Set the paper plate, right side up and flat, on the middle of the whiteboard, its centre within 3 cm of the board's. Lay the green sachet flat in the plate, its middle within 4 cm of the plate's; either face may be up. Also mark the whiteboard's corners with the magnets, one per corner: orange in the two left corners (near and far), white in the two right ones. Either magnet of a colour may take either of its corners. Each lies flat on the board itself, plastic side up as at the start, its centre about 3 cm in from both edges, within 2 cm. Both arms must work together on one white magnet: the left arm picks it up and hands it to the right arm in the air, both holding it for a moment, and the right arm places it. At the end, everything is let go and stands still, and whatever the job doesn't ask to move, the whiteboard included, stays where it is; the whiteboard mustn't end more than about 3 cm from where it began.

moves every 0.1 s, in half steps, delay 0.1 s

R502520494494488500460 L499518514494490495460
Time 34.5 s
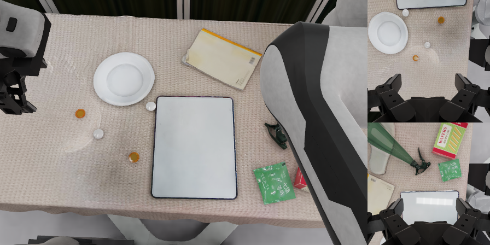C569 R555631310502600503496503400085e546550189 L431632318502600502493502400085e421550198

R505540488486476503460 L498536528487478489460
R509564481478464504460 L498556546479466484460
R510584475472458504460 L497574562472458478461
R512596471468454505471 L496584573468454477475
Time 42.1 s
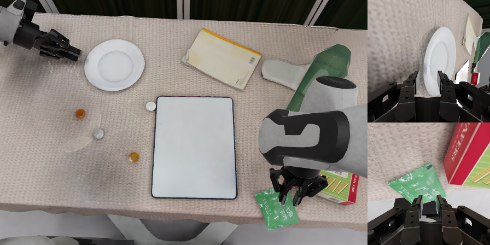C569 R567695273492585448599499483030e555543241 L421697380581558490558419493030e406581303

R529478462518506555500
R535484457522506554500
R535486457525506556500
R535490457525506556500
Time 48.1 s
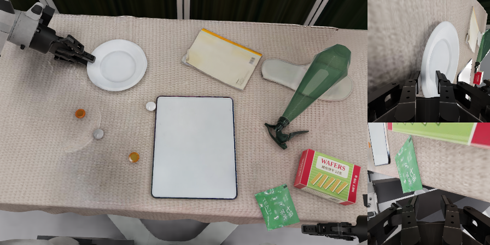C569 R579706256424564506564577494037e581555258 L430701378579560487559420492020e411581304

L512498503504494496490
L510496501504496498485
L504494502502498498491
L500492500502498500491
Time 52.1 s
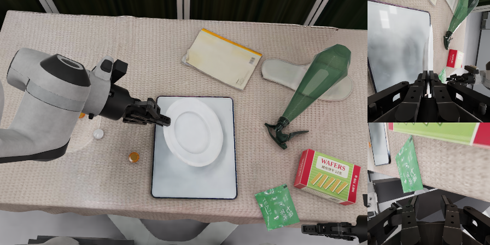C569 R579706256424564506564577494037e581555257 L490674317579560489560420496004e429543251

L528494496506502496496
L526496498506502498496
L526496500506502498496
L522494502506502496496
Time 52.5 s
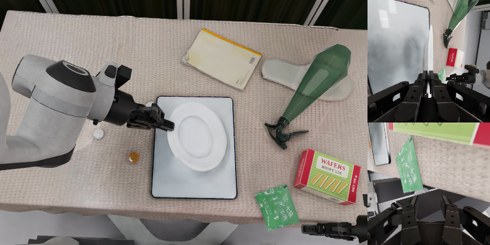C569 R579706256424564506564577494037e581555257 L492675314579560490560420496004e430543250

L520496504506504496496
L519500507506504496496
L517500511506502496496
L517500513506502496496
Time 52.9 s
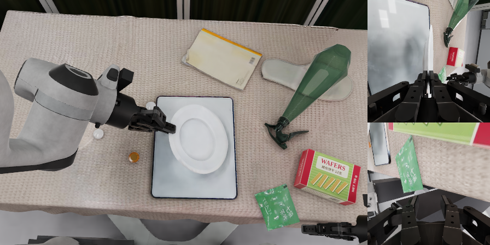C569 R579706256424564506564577494037e581555257 L493676313579560490560420495004e430543250

L517498513506502496496
L519496513506504496496
L519496513504504496496
L519496513504504496496
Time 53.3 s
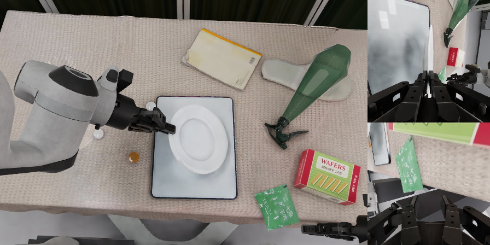C569 R579706256424564506564577494037e581555257 L493676313580560490560420495004e430543250

L517496515
L513496515
L511500513
L507502509
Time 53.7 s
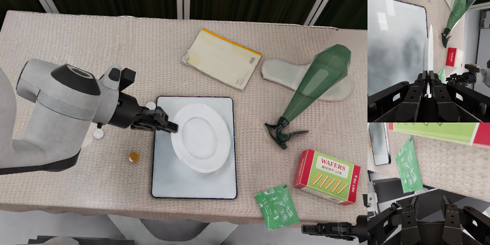C569 R579706256424564506564577494037e581555257 L495675313580559491559419493004e431543250

L504506504
L502506500
hold
hold
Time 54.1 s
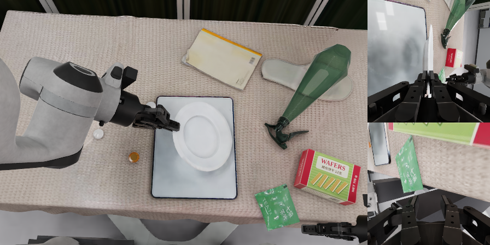C569 R579706256424564506564577494037e581555257 L496675314580559490558419493004e431543252

hold
L498496502
L496496502
L496496500
L496496500
L496496500
L496496500
R482500501 L490518501
R466500505 L486538501
R450500508 L476560502
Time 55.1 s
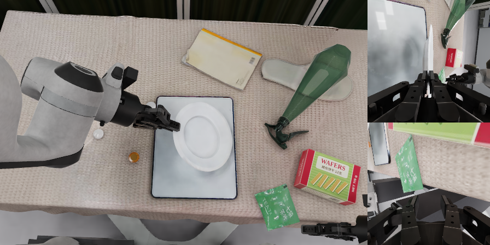C569 R578706256424564506564577494037e580555257 L496676314581558490558419492004e431544254

R441500513 L470578502
R439500519 L468586503
R442502523 L468586507
R450502522504506498500 L475580510
